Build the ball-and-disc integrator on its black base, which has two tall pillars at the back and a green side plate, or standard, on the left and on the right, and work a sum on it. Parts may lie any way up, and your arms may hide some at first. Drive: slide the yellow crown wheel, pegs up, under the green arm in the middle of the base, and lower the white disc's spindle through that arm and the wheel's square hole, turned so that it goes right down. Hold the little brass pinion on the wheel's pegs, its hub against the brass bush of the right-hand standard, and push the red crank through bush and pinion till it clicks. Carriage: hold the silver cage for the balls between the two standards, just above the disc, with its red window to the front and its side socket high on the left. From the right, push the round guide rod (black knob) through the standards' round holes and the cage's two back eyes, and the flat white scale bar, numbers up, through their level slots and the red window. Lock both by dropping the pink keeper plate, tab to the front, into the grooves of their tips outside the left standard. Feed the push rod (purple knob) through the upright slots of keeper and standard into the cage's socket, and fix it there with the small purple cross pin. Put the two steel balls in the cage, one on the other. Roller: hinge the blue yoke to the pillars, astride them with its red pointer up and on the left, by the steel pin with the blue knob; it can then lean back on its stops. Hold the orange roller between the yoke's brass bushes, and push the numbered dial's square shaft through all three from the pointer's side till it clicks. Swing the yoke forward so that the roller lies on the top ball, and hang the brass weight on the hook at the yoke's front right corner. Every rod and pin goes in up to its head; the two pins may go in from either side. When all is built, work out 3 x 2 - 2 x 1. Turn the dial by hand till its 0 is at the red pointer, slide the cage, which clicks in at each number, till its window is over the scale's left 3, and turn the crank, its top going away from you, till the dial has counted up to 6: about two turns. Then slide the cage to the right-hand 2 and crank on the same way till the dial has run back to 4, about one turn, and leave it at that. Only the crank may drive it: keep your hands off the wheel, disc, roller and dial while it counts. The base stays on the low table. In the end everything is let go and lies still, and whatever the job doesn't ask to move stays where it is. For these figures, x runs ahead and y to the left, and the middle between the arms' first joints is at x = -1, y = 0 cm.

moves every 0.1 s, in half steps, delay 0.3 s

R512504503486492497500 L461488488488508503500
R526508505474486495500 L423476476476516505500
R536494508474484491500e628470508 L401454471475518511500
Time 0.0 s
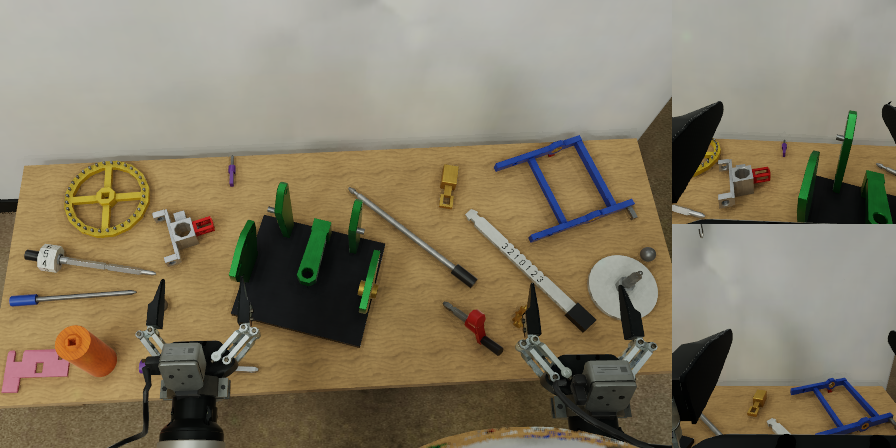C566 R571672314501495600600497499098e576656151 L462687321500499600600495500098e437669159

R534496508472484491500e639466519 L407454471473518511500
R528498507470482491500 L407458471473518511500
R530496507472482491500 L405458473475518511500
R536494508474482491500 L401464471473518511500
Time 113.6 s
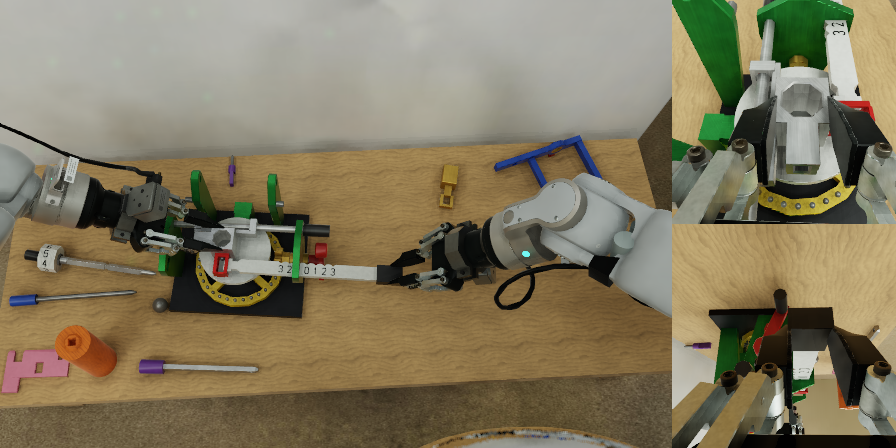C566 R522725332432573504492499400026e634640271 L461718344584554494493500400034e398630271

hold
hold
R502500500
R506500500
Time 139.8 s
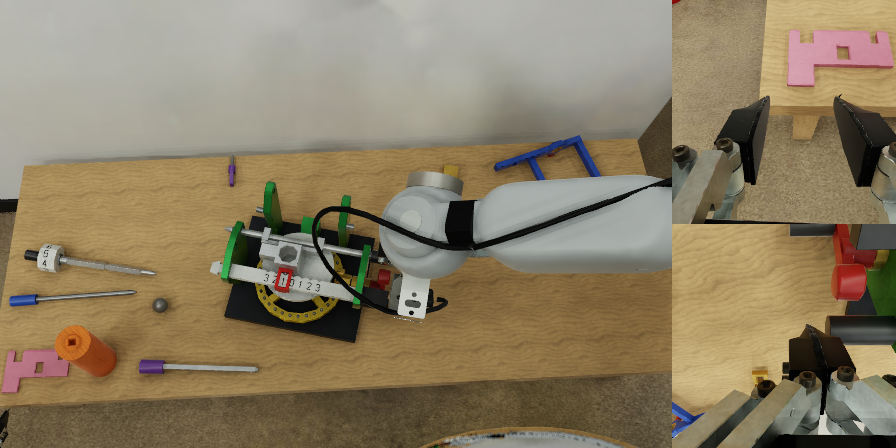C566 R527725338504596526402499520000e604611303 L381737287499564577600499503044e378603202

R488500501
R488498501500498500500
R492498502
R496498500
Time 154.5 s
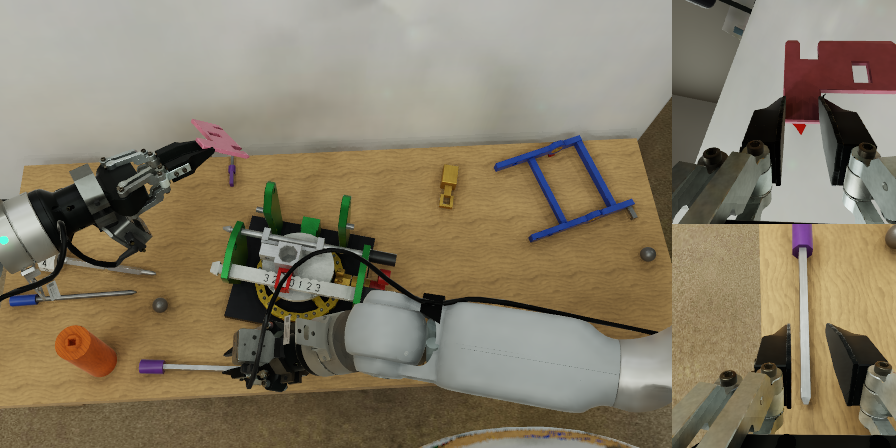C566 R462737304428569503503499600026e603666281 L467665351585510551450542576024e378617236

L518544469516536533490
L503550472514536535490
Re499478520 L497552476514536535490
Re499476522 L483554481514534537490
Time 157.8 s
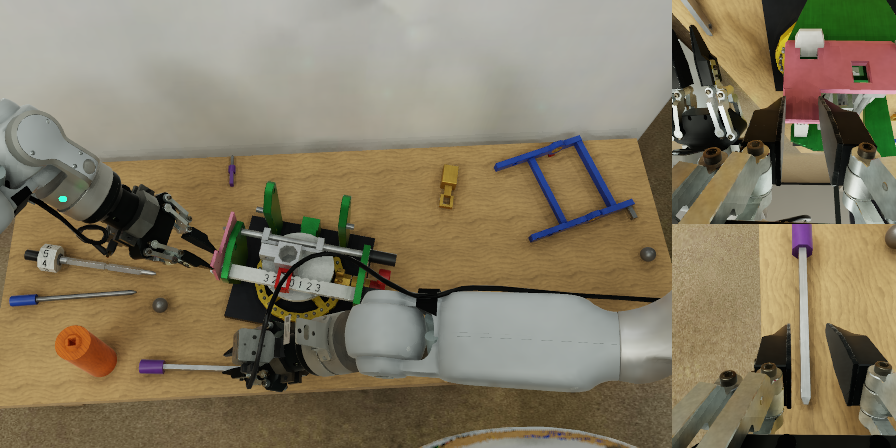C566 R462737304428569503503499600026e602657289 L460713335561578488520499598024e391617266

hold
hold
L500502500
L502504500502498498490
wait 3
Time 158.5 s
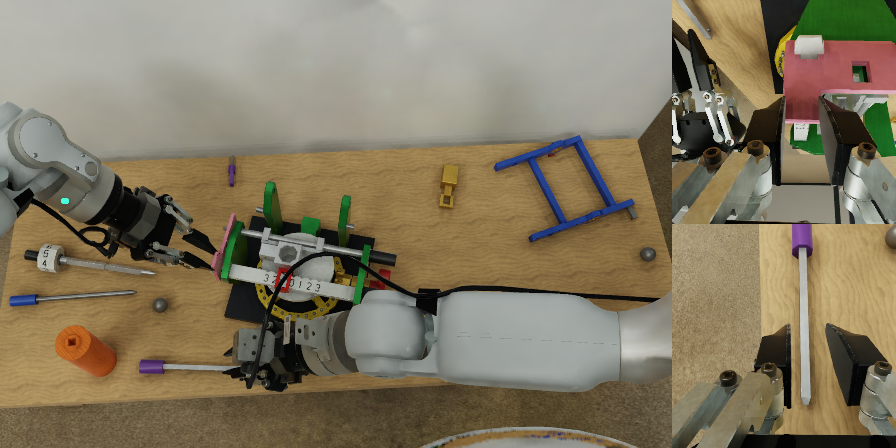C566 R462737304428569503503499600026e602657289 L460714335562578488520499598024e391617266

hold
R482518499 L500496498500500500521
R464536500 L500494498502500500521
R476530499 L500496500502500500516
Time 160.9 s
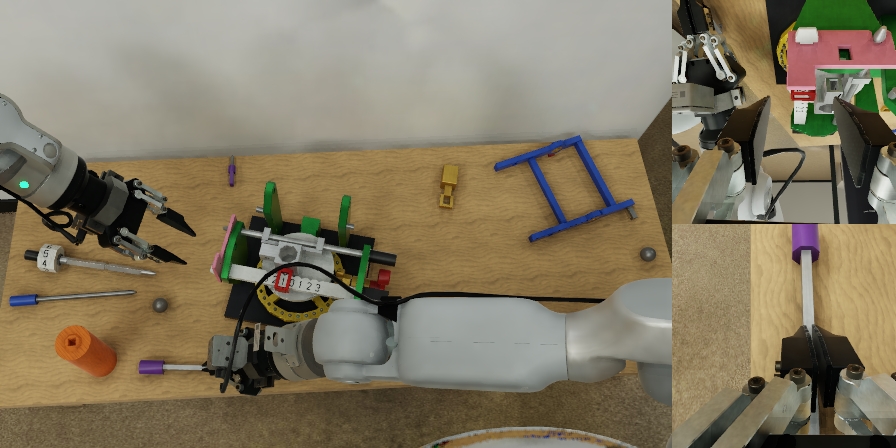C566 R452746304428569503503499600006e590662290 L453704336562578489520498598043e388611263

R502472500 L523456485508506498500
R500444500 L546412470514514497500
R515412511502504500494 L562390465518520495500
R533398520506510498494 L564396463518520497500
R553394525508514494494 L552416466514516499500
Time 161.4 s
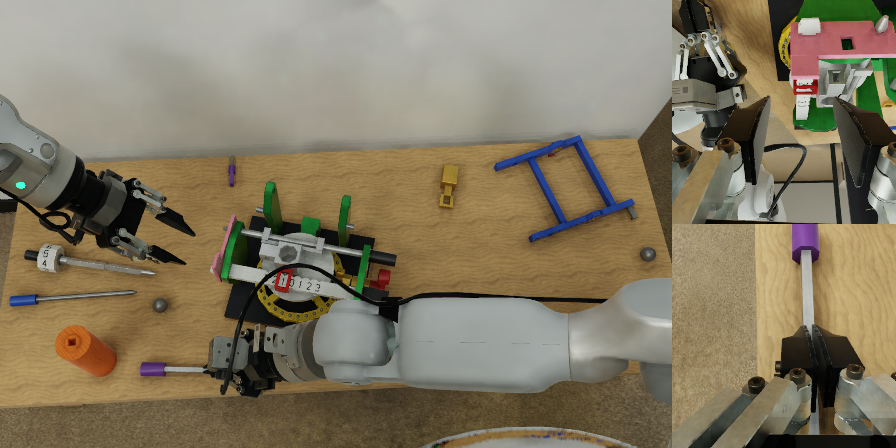C566 R453744303429570502503500600006e592661290 L454699334562578490522495597043e387610260

R559390519508516494494e562444505 L541430472510514498500
R563386523508516494494e562438505 L527456481506510498500
R567388521510516494494 L519472489504506498500
R567390523510518494494 L508488492
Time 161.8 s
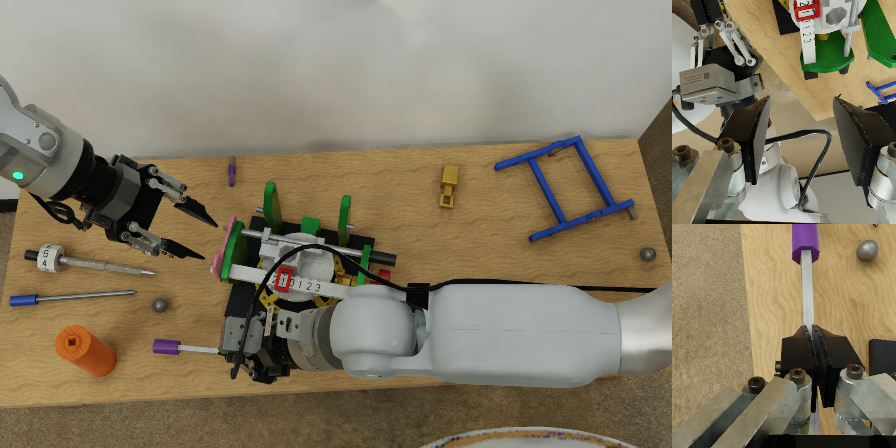C566 R464724308433573513515496599006e603652291 L466678327562578491534483592043e384604254

R567390521508516492494e541368528 L504494496
R567394523510514491494e537362522
R567398527512514491494 Le502484500
R555416521510512494495 Le502482500
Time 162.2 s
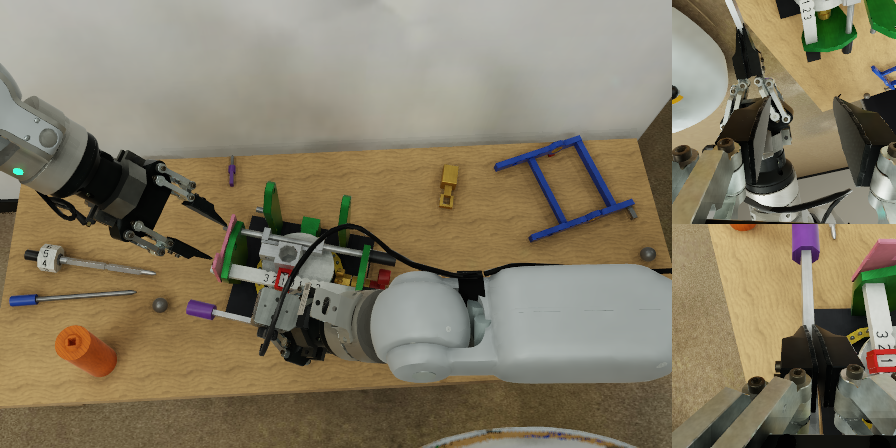C566 R479704312441577524528491596006e614636293 L468675326563577491536481591043e384603253

R545432516508510496494
R530456509504506496494e512430495
R518470509504504498494e502436500
R510484506
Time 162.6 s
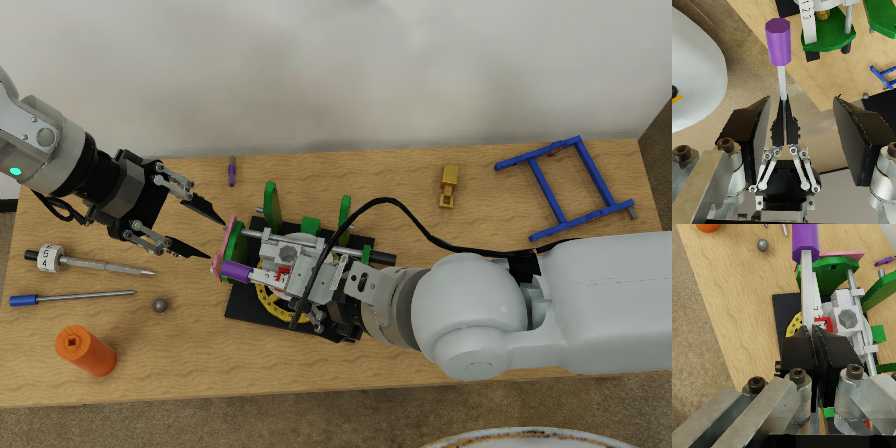C566 R490689317447578533536485592006e619617294 L468674326563577492536481591043e384601252

R504494500
hold
hold
R500496504
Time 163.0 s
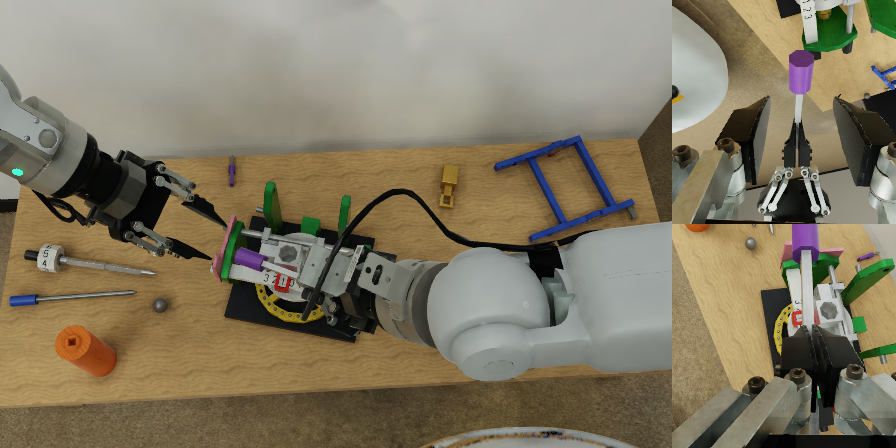C566 R494684318449578536538483591006e621608293 L468675326563578491536481591043e384601253

R500496504
hold
hold
hold
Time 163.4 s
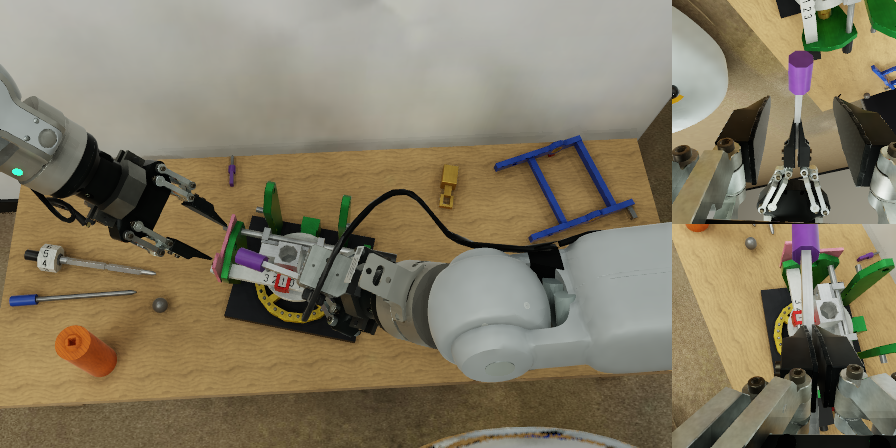C566 R494684318449578536538483591006e621608293 L468675326563577491536481591043e384601253

L516518499502498502500
L528532495
L529534487
L520530491
L514524495
L512520495
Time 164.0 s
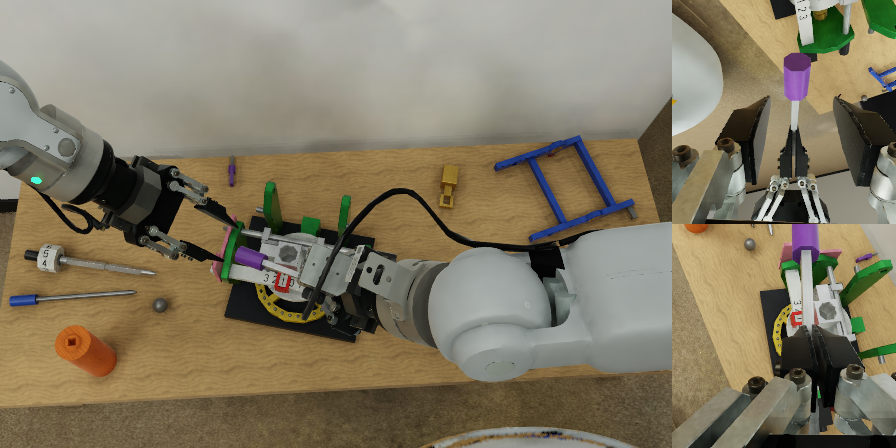C566 R494684318449578536538483591006e621607293 L472679326562578493536480591043e384601254

L506514496
L506512496
L506514498
L508516496
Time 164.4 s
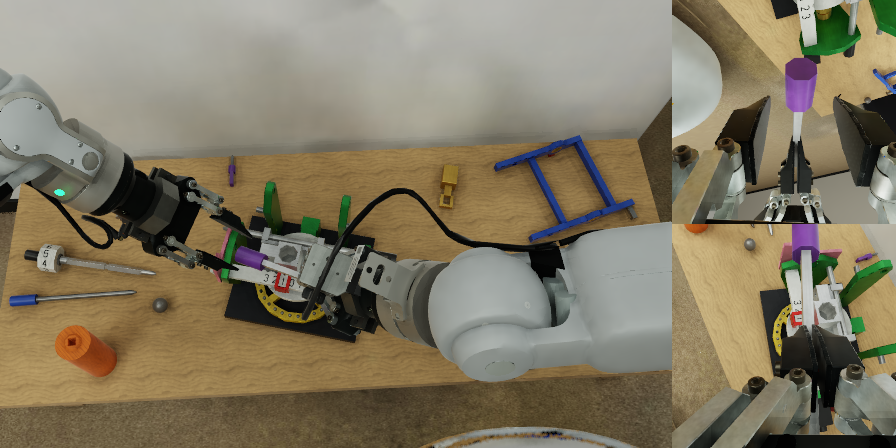C566 R494684318449578536538483591006e621607293 L475682325562578493536480591043e385602255

L508516496
L506514496
L502510496500500502460
L500506498500500502460
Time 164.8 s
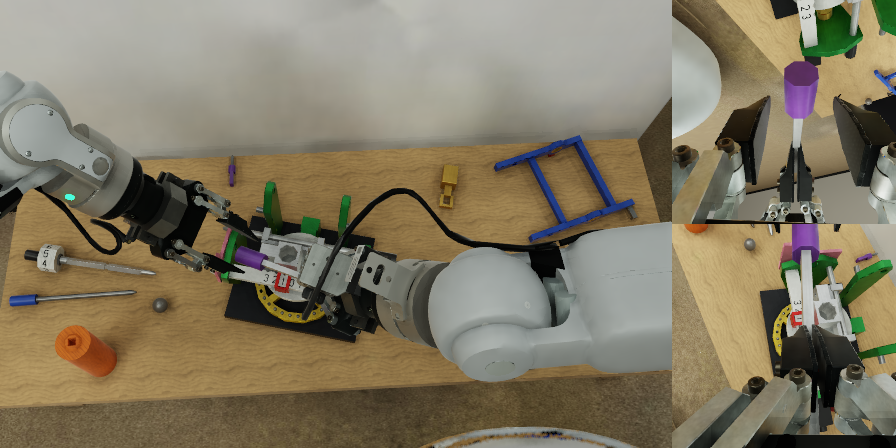C566 R494684318449578536538483591006e621607293 L477684325562578493536480591043e385603256

L500502498500500502469
L500502500500498500482
L498502500500500500482
L498502500500500500482
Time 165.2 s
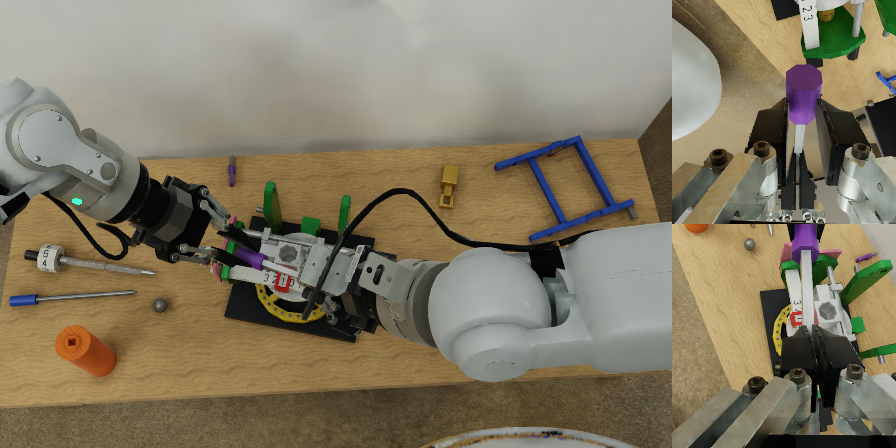C566 R494684318449578536538483591006e621607293 L477685325562578493536480591020e385603256

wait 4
R500500500500500500514
R500500500500500500512
R514478491500500500509e508452490
R527458481e521430475
R533452480
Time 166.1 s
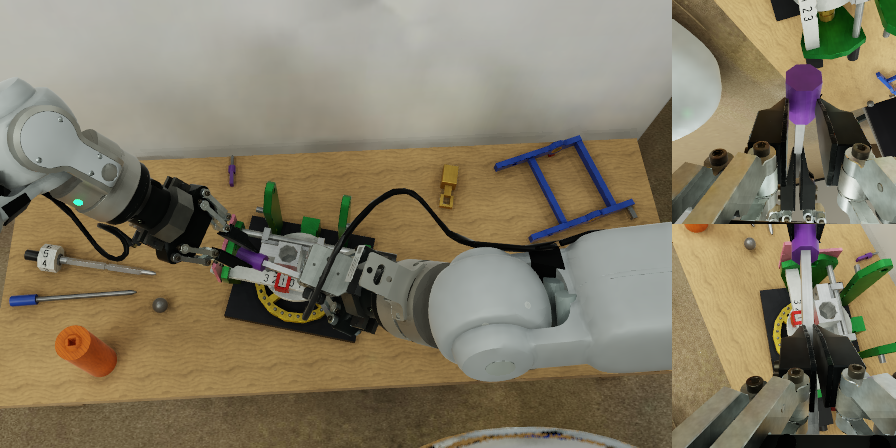C566 R494684318449578536538483591011e621606293 L477686325562578493536480591020e385603256

R529460477
R519472483
R509480488e503448484
R504492492e496454492
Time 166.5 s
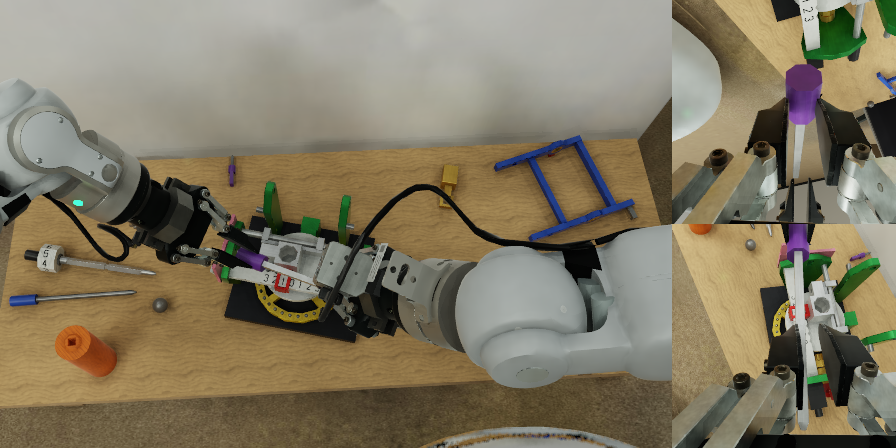C566 R500676314449578536539483591017e625596288 L477686324562578493536480591020e385603256

R506502498
R502506496
R502504496
R500502496
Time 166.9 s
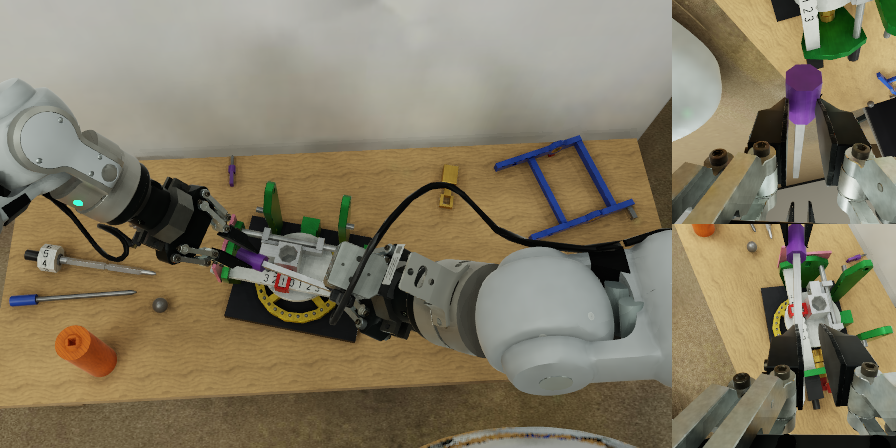C566 R501673314449578537539482591017e627591286 L477686324562578493536480591020e385603256

R500502496
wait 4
L474488537498498502490
L446476575498496504490
Re488462497 L427480603500492506490
Re484450497 L419492598498490506490
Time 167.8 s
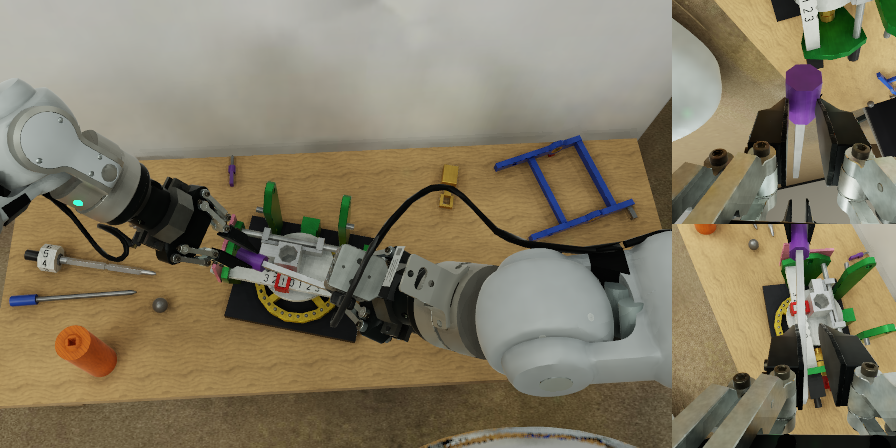C566 R501673313449578536538483591017e626590286 L476686325561578492536481591020e386603257

R507530526499504514500 L414510588496490506490
R508560546496508532500 L410522582494490506490
R520580547490510532500 L404536569494488508490
R518572539491508528500 L401548561494486508490
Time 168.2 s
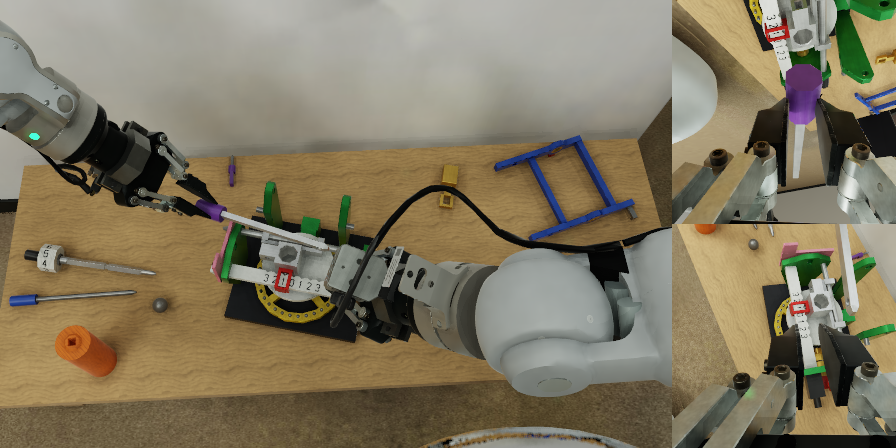C566 R500673314447576537538483591017e626588285 L462683342559580492533484593020e390602265

R513548531495506520500 L402562541492488508490
R511532521495506512500 L404570531492490508490e534526540
R502510510498502506500 L409578516494490508490e528530531
R502504504 L410586504494490510490
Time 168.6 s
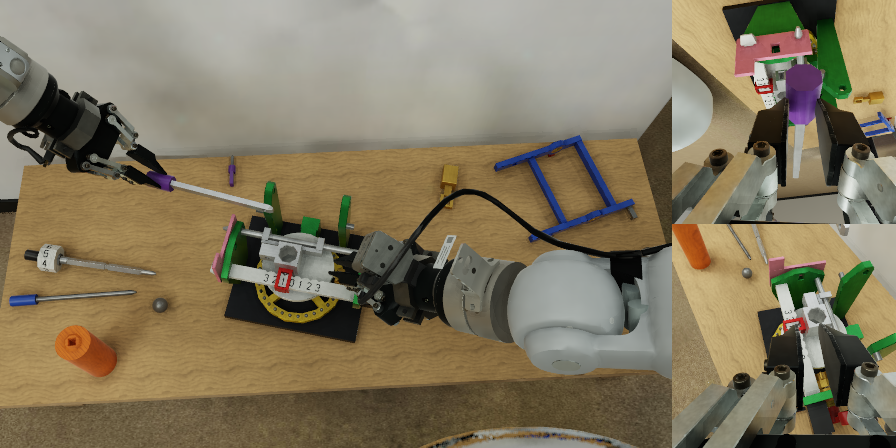C566 R502685322434565537545495589017e633600280 L443690354556583492528490595020e396606273

L425588484494490508490
L437588475494492506490
L471566477496496504490
L495546484
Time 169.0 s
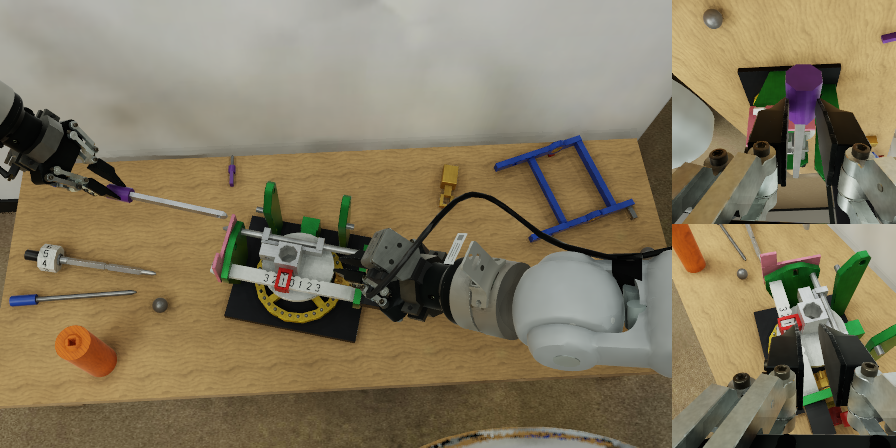C566 R503688324432564537547498588017e634603280 L425706356552585492523495597020e401612279

R498496504 L514522495
R500496502 L512514495
L506508496
L506504496
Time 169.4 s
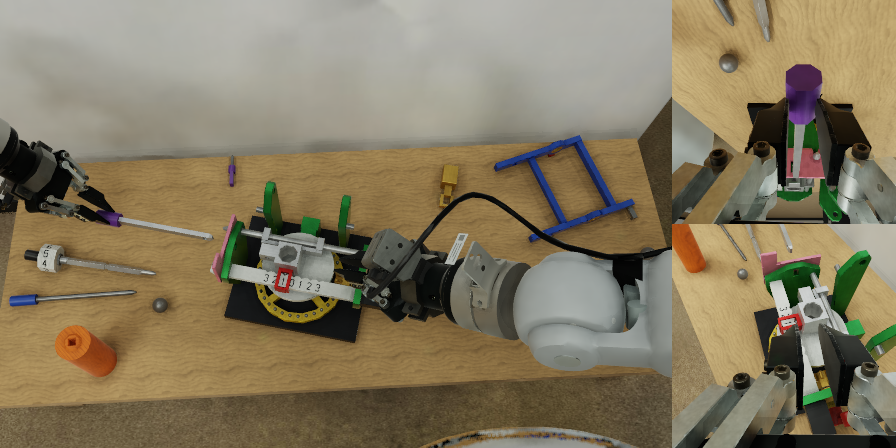C566 R503688324432563537547498588017e634602280 L420717353550586492520498598020e401617279

L504504498
hold
hold
hold
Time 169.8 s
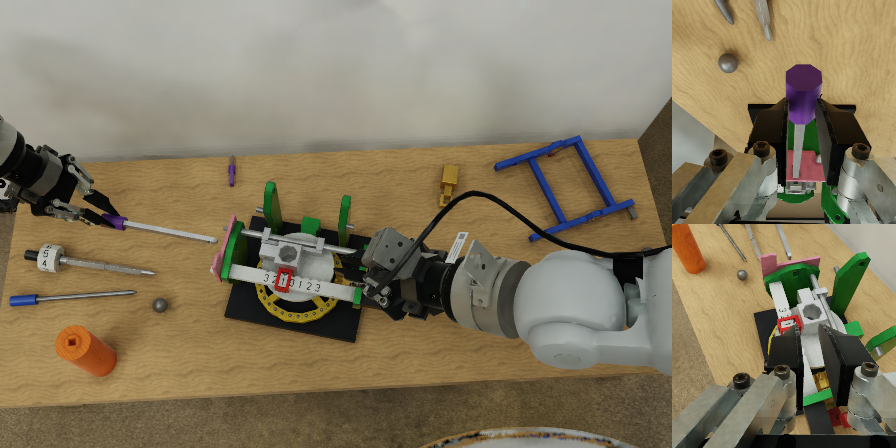C566 R503688324432563537546498589017e634602280 L421719352550586492520498598020e401618278

L500502500502498502490
L498502500504498504490
L500498498
L502496502
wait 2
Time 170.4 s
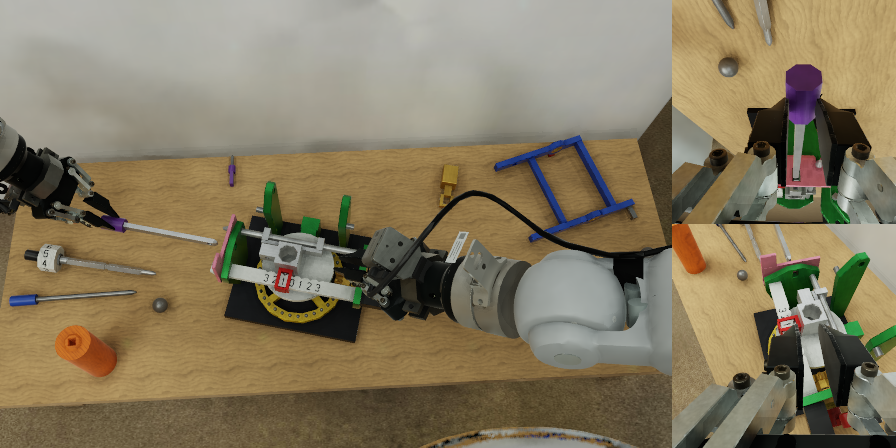C566 R503688324432563537546498589017e634602280 L421719352549587493519497598020e400617277

hold
hold
hold
hold
L504502500
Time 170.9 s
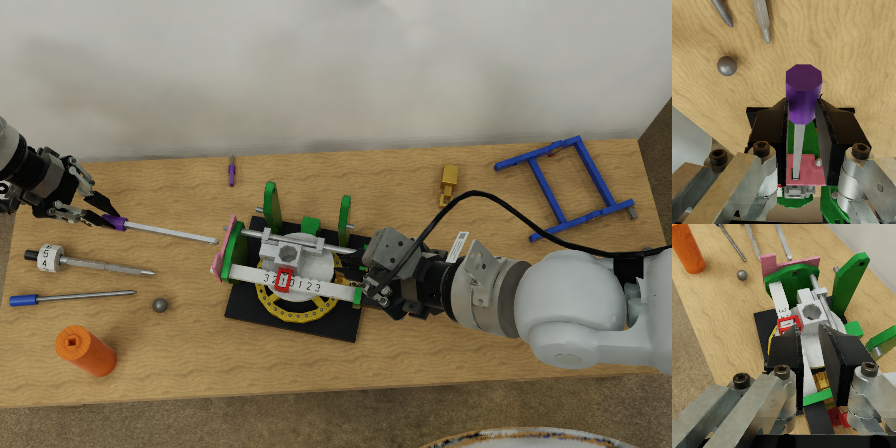C566 R503688324432563537546498589017e634602280 L421719352549587493519497598020e400617277

L510504502
L514504499
L516502497
L518500497
L516500497
L516500497
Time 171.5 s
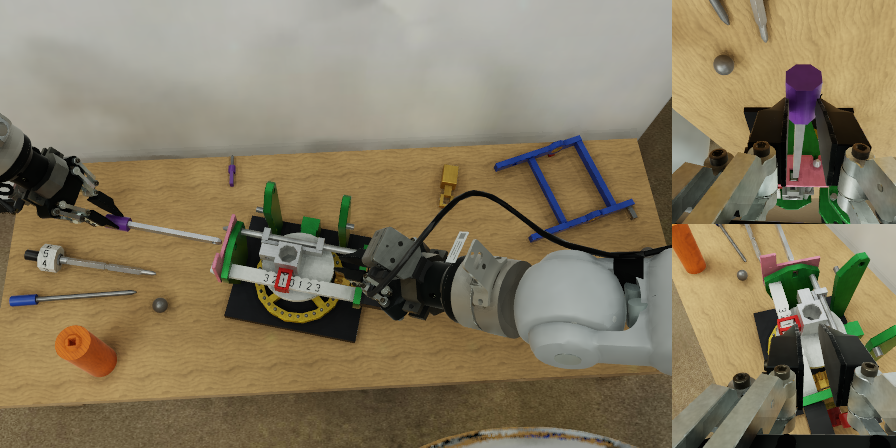C566 R503688324432563537546498589017e634602280 L423720352549587493519497598020e400616277

L516500495
L514500497
L516498497
L516498499
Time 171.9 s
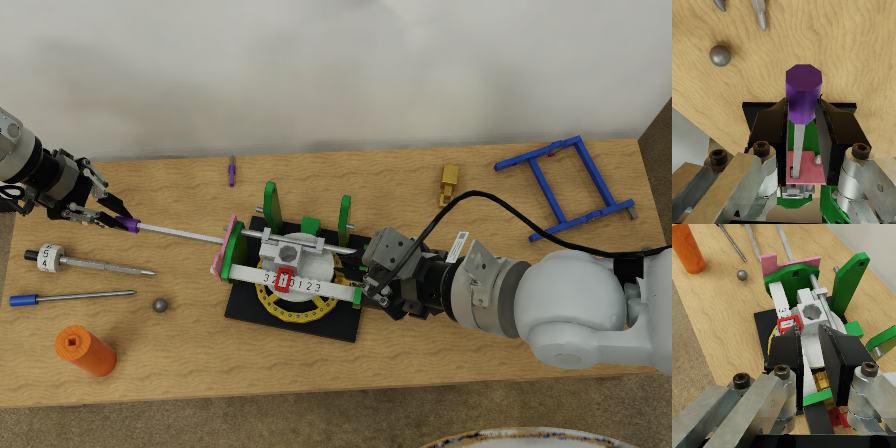C566 R503688324432563537546498589017e634602280 L426720352549587493519497598020e399615276

L516498499e504488504
L516500497e504486504
L512500499
L514498499
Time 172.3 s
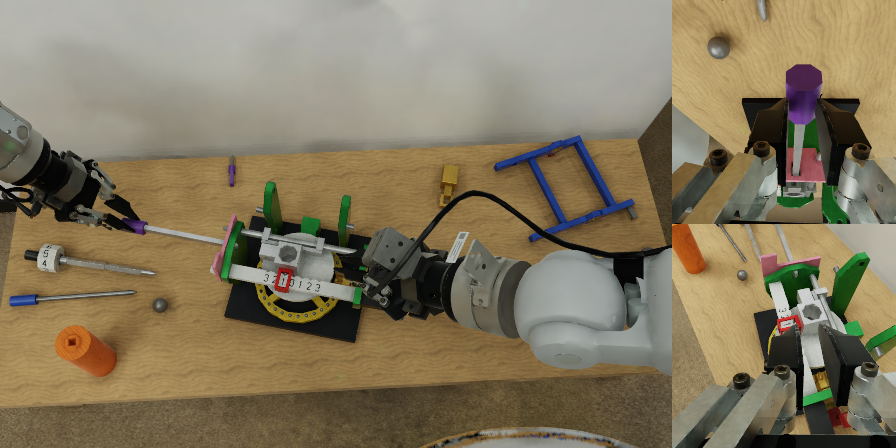C566 R503688324432563537546498589017e634602280 L428720351549587493519497598020e399614276

L516498499
L518500499
L518500499
L516500497
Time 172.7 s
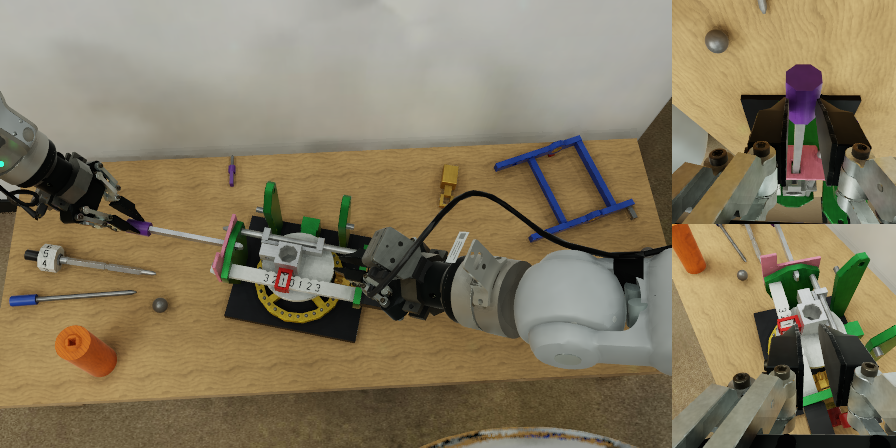C566 R503688324432563537546498589017e634602280 L431720351549587493519497598020e399613276

L516498497
L516498497
L516498499
L516500499
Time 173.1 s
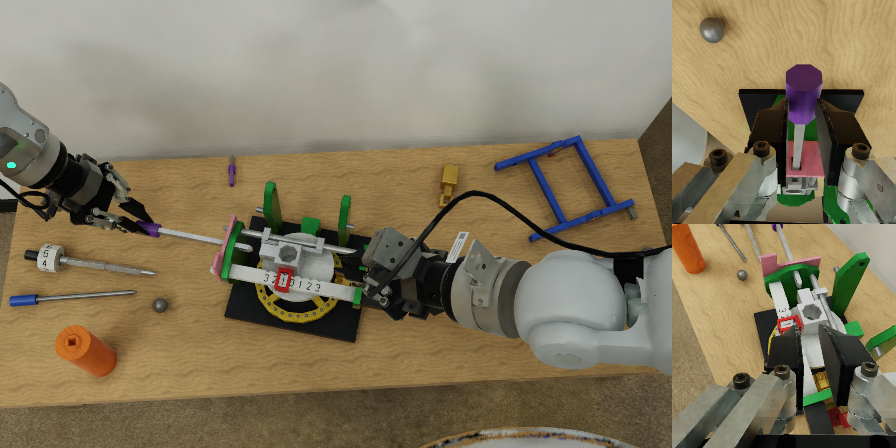C566 R503688324432563537546498589017e634602280 L434720350549587493519497598020e399612276

L516500499
L512498499
L512498499
L512498499
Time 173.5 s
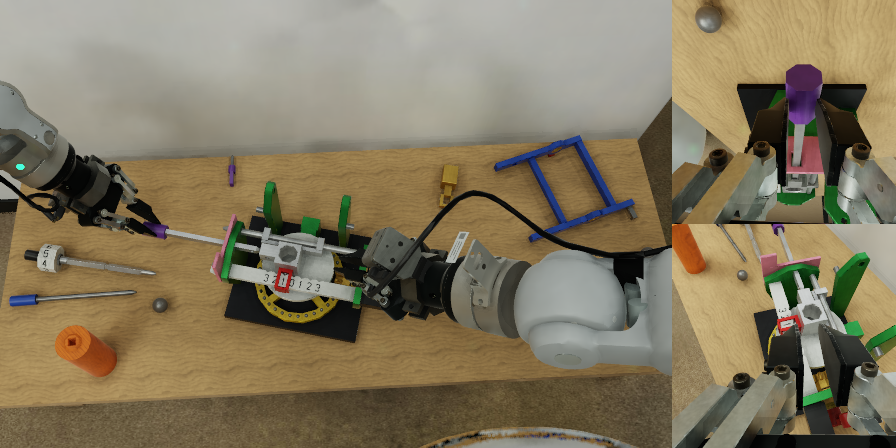C566 R503688324432563537546498589017e634602280 L437720350549587493519497598020e398611276

L516500499
L516498499
L516498497e506490506
L518498497e506490506
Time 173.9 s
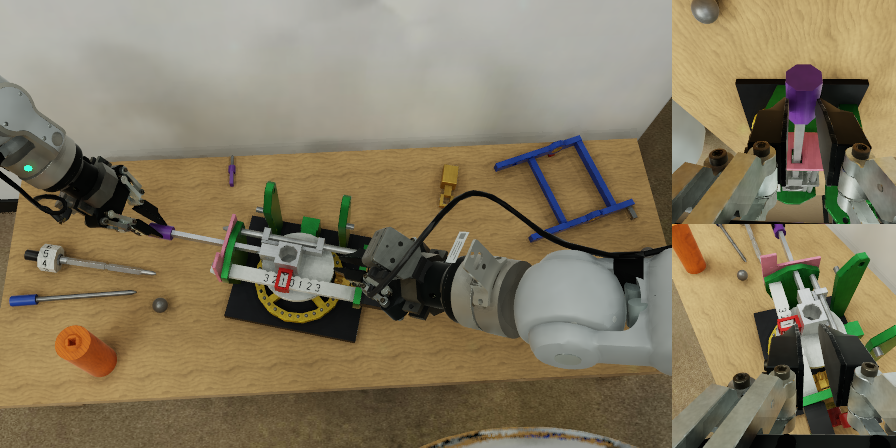C566 R503688324432563537546498589017e634602280 L439720349549587493519497598020e398611276

L514500499
L516500499
L516500499
L512498499
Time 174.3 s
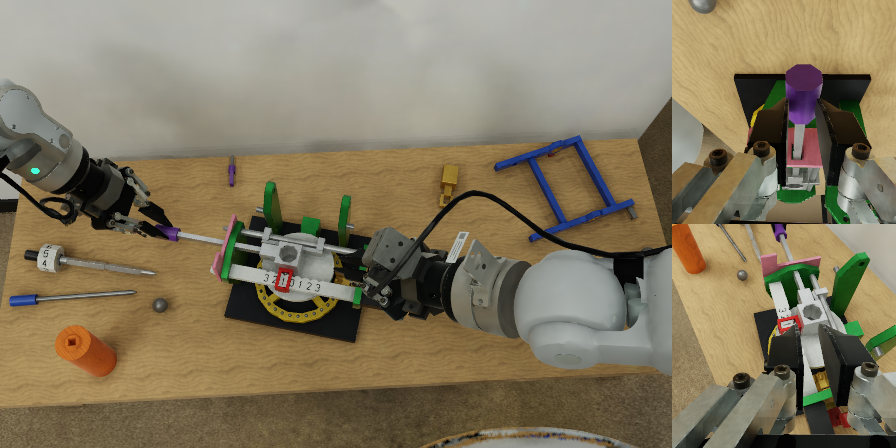C566 R503688324432563537546498589017e634602280 L442720348549587493519497598020e398609276

L508498500
L506500500
L506500500
L506500500
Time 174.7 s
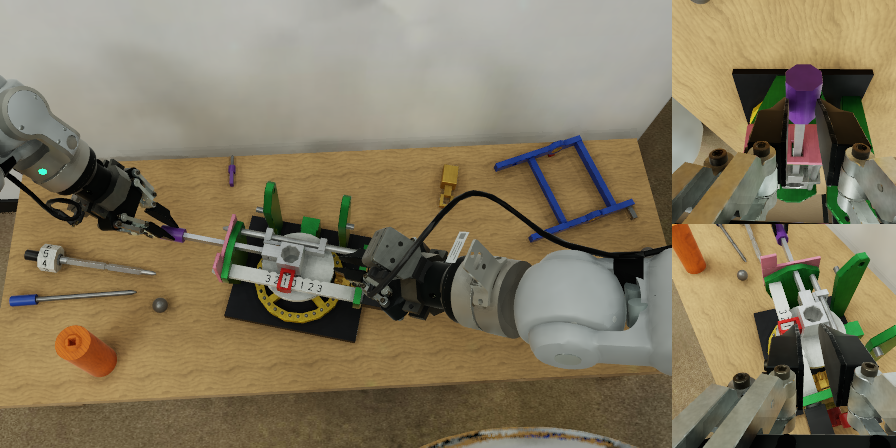C566 R503688324432563537546498589017e634602280 L443720348549587493519497598020e398609276

L504500500
L504500500
L504500500
L504500500
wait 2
L502498500500500500522
L500498502502500500522
L484468505500500500518
L462436506500498500505
L485420523503488482500
L519424525502480464500
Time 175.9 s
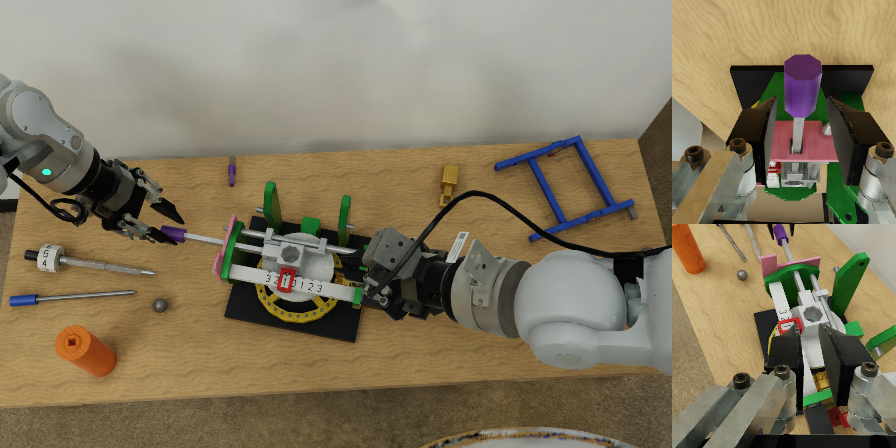C566 R503688324432563537546498589017e634602280 L444719348549587493520497598037e398609276

L539444522498478456500
L547454520496476454500
L545458522496474454500
L541456524496474452500
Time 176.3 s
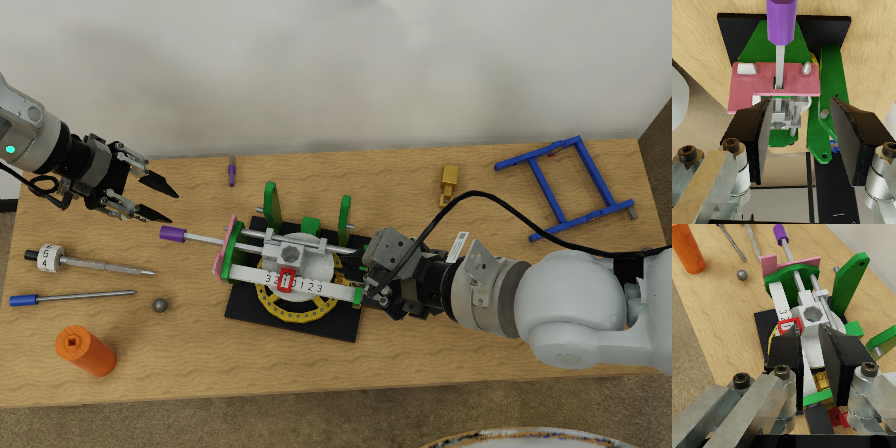C566 R503688324432563537546498589017e634602280 L448702352568573499508494599040e395609272

L535454526494474452500
L531454526492474454500
L523452529492474456478
L517454529490474455478
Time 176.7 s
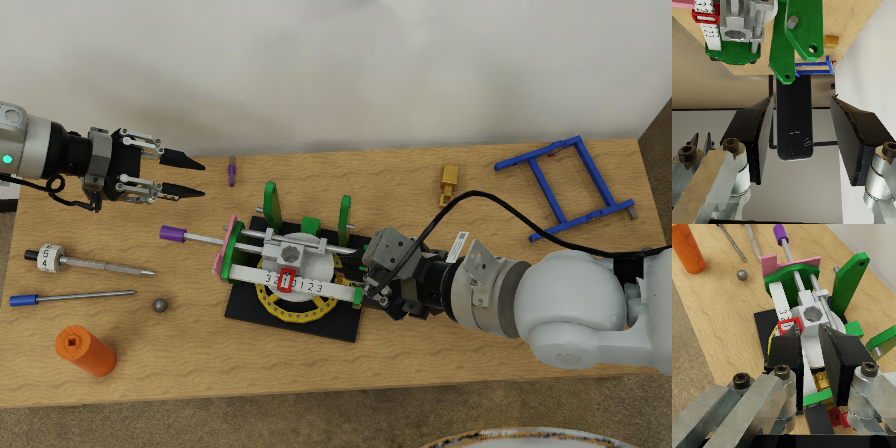C566 R503688324432563537546498589017e634602280 L459692357587548510491497600040e393615269

L513456531488474453485
L509458528488474453500
L503462530486474455500
L499460530486476455500
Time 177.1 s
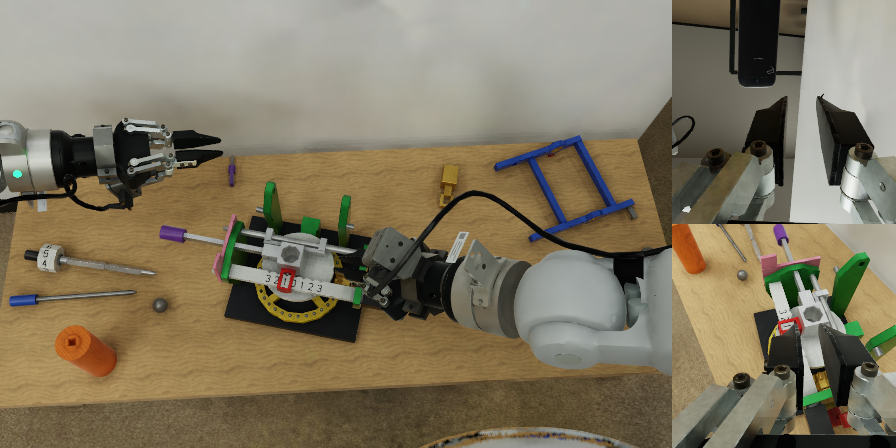C566 R503688324432563537546498589017e634602280 L466679364595512527471512595019e393624267

L492464532484476455500
L488468531482474455500
L487476529482476455500e499542474
L485478527482478455500e501542476
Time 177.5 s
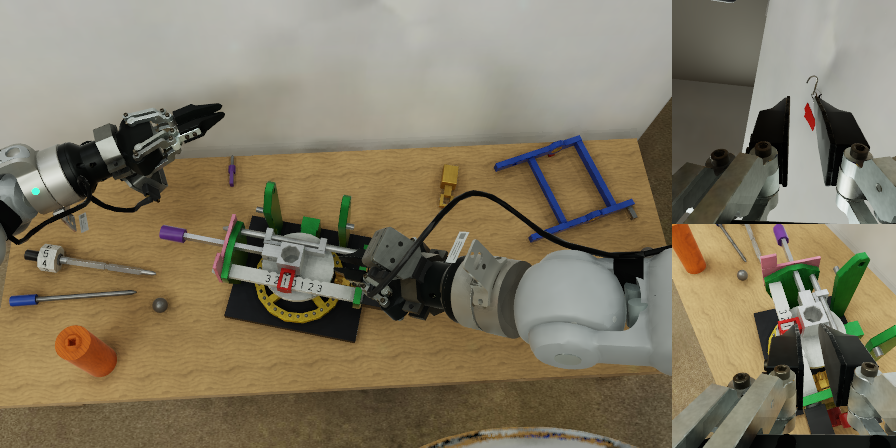C566 R503688324432563537546498589017e634602280 L466670372588484545461532586018e393632263

L476484531480476455500
L479484529480476455500
L477494527478478457500
L475498527478478457500
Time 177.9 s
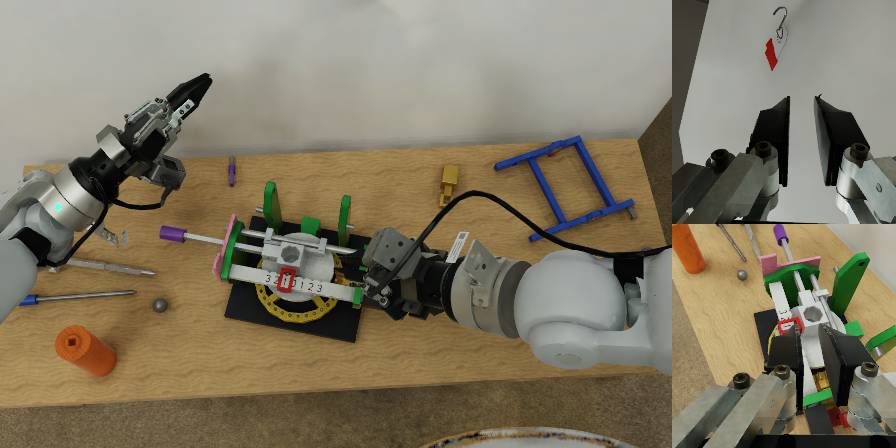C566 R503688324432563537546498589017e634602280 L462665379571466561461554575018e393639260

L473504527478478457500
L475510525476480457500
L473518523476480457500
L471520521476478457500
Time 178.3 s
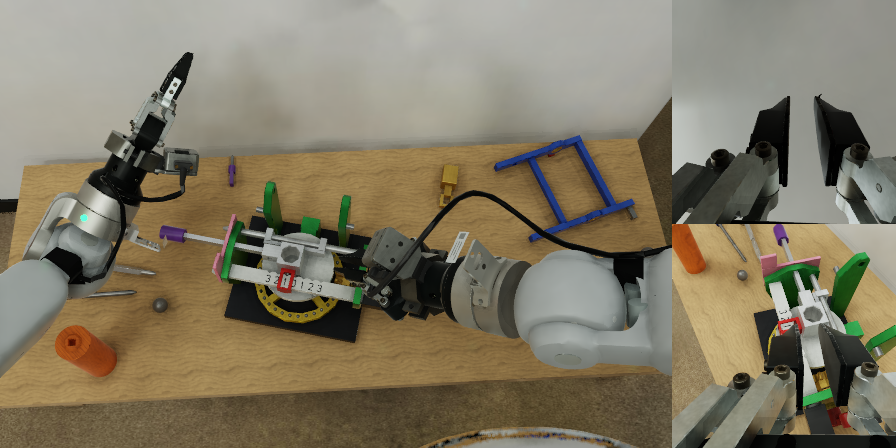C566 R503688324432563537546498589017e634602280 L456663386546458578471576558018e394645257

L473530517474480457500
L475532515474482457500e513538481
L475538513474480459500e517540481
L475542511474480457500
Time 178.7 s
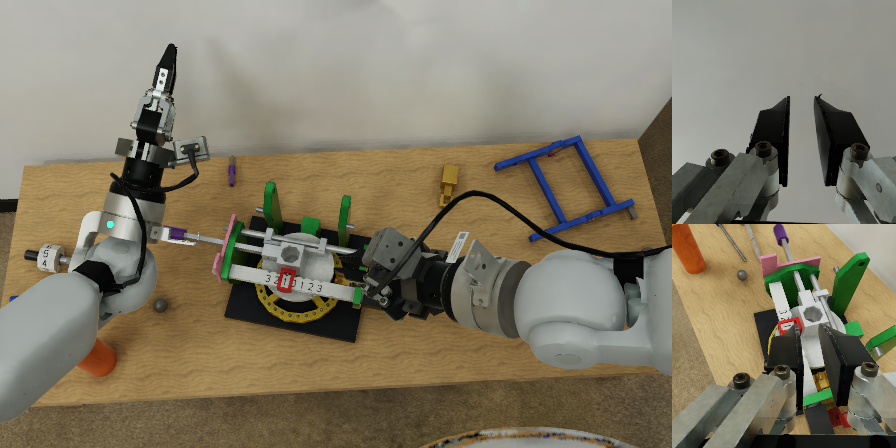C566 R503688324432563537546498589017e634602280 L449668392515465592494593537018e396652254

L482546507474482457500
L482548505474480459500
L488554503472482459500
L492556500472482459500
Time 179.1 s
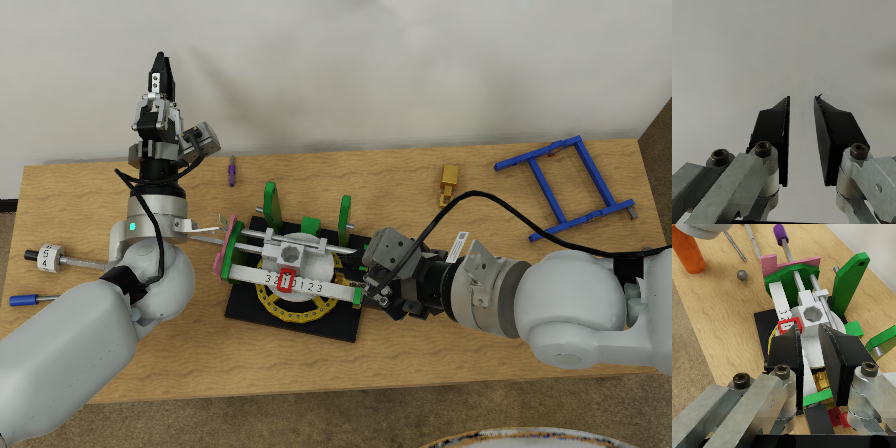C566 R503688324432563537546498589017e634602280 L443678395492483598520596518018e400659252

L492558496472482459500
L498560494472482459500
L500562490472482459500
L507562488472482459500
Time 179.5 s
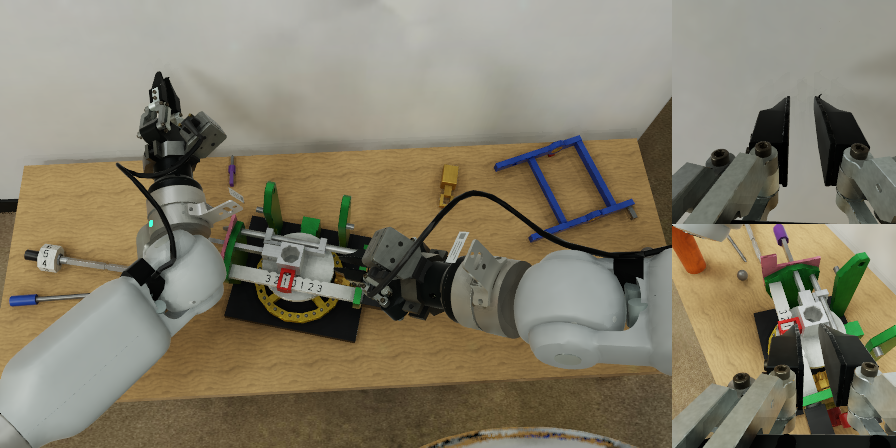C566 R503688324432563537546498589017e634602280 L441691395477510597548588502018e405665252

L509564484470482458500
L513564483470482458500
L513554483472484465500
L515556481472482465500
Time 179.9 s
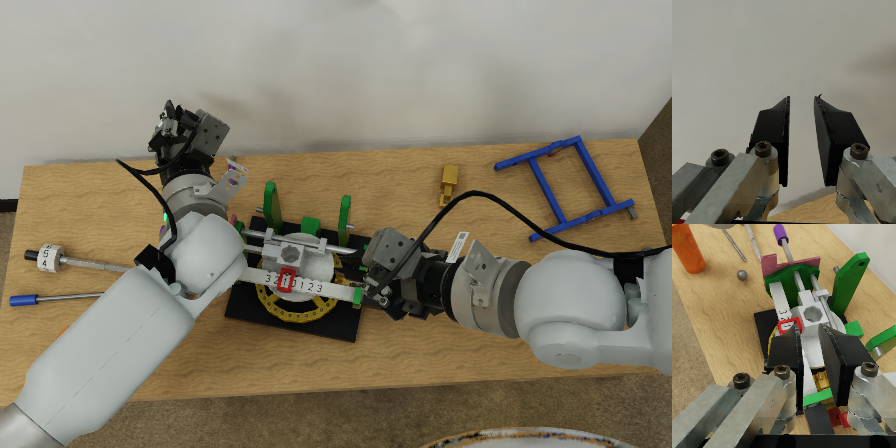C566 R503688324432563537546498589017e634602280 L443704392473536589571570493018e409669253

L517560477472482463500
L523558477472482463500
L525556475470482462500e505480526
L527548477472482465500e505482526
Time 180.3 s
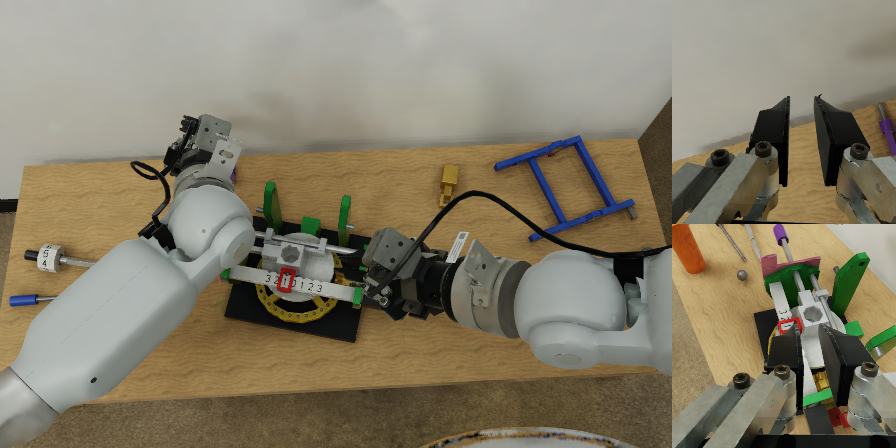C566 R503688324432563537546498589017e634602280 L449718387478563574590543491018e409663261

L519540481477484473500
L515536483481488477500
L507524488487492483500e495482512
L496516494492494492500e489474515
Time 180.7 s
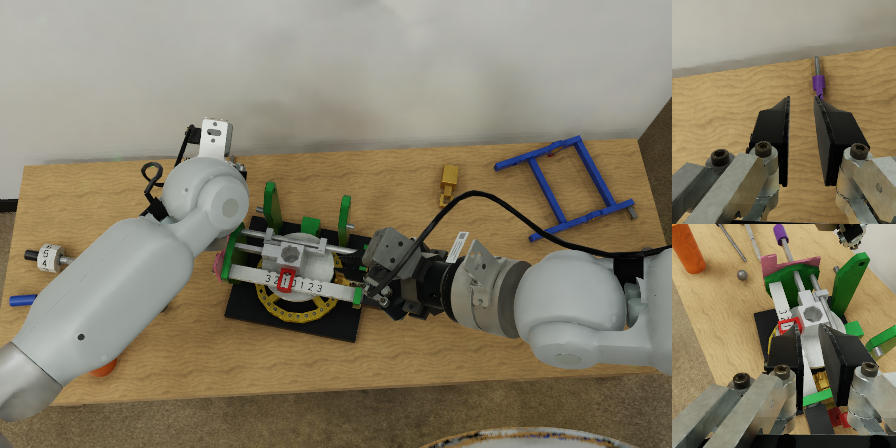C566 R503688324432563537546498589017e634602280 L457729381491582557599514496018e410660265

L488506501
L486504501
L486502501
L488500501
